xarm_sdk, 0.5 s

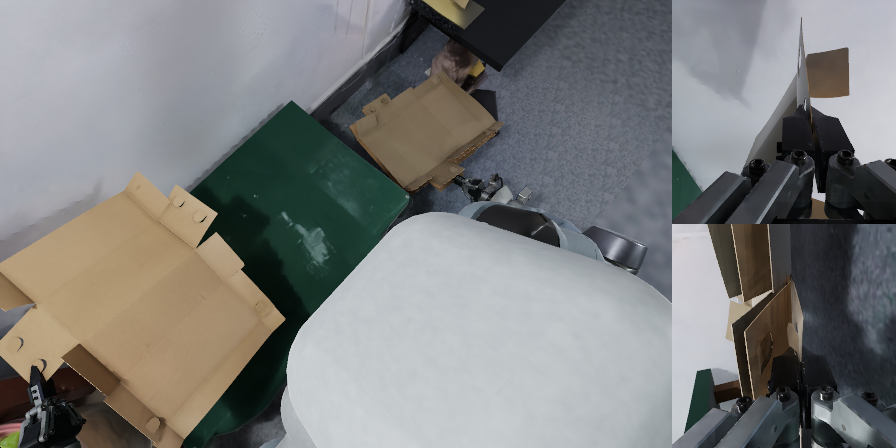R 136 -580 127, 95 -2 -31, -31 5 -95, 2. L 393 398 608, 94 -34 0, 0 -1 100, 2. Camera 95 24 1194, 19 -20 -96, -73 -68 0
right.set_servo_cartesian([136.3, -580.4, 127.2, -108.2, 2.4, -92.3])
right.set_gripper_position(17)
left.set_servo_cartesian([392.5, 397.6, 607.7, 90.0, -0.4, 70.4])
left.set_gripper_position(19)

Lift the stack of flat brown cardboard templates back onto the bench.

right.set_servo_cartesian([138.4, -581.7, 132.0, -107.4, 2.5, -92.3])
right.set_gripper_position(0)
left.set_servo_cartesian([392.5, 397.7, 607.6, 90.0, -0.4, 70.5])
left.set_gripper_position(0)
